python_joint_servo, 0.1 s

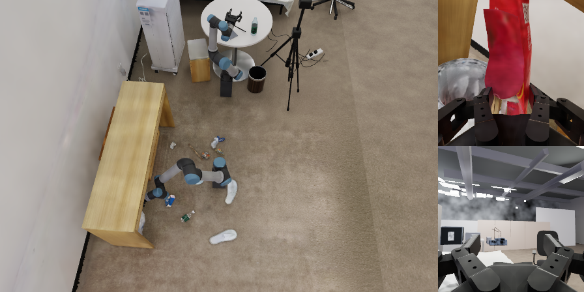R joints -131 -58 -36 -247 -112 -174, -67 -614 1212, -30 -91 30, -95 32 2, 85. L joints 202 -46 89 -192 -95 -23, 736 1026 479, 83 24 -51, 47 -80 38, 46. Camera -81 1750 3136, 3 -45 -89, -100 -7 0
right.servo_j([-2.286, -1.017, -0.624, -4.308, -1.949, -3.035])
right.gripper.move(0.085)
left.servo_j([3.533, -0.805, 1.555, -3.356, -1.664, -0.405])
left.gripper.move(0.046)

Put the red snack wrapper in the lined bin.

left.servo_j([3.532, -0.655, 1.335, -3.300, -1.537, -0.240])
left.gripper.move(0.007)
